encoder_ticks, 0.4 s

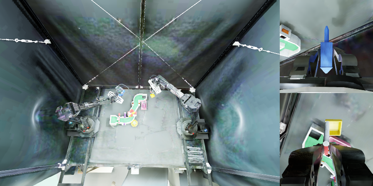R joints -46 19 -14 7 82 105, 308 -119 167, -5 12 -99, -87 -49 -2, 5. L joints 33 -8 37 41 34 -53, 271 192 131, 58 -22 -79, 51 85 14, 24. Camera -234 9 1226, 45 -1 -90, 2 -100 2
1523,2267,1891,2133,2976,3238,5,2425,1962,2469,2516,2429,1440,24

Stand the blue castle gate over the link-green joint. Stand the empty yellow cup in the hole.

1553,2331,1792,2135,2968,3469,0,2441,1948,2529,2629,2207,1448,0
